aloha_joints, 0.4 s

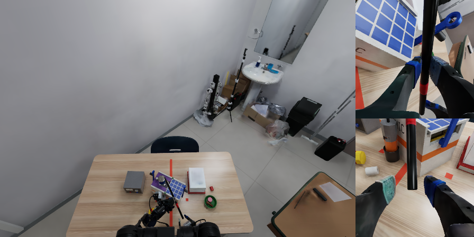R joints -28 38 -50 89 22 -26 35, 153 -73 107, 86 42 -28, 45 -89 6, 34. L joints 9 -28 40 109 -65 10 10, 243 -19 178, 65 -67 -37, -23 -63 74, 11. Camera -86 -20 1222, 70 -3 -71, -3 -100 2
[0.150, -0.484, 0.701, 1.898, -1.140, 0.166, 0.173, 0.12, -0.485, 0.659, -0.872, 1.558, 0.377, -0.460, 0.613, 0.36]

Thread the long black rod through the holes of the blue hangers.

[0.150, -0.484, 0.701, 1.898, -1.140, 0.166, 0.173, 0.00, -0.484, 0.656, -0.867, 1.557, 0.366, -0.463, 0.611, 0.00]
